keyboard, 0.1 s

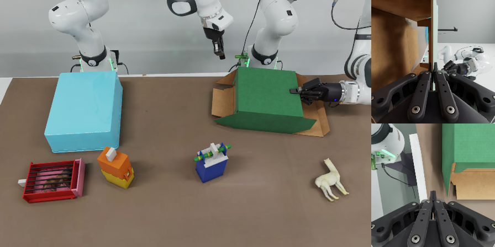R 165 755 896, 34 94 -4, -11 -1 -99, 1. L 422 766 713, -99 8 7, -8 -100 1, 5. Camera 889, 2 81 59, 100 -2 0

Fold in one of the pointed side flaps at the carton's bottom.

R> d3 f13 s1 x1 L> x5
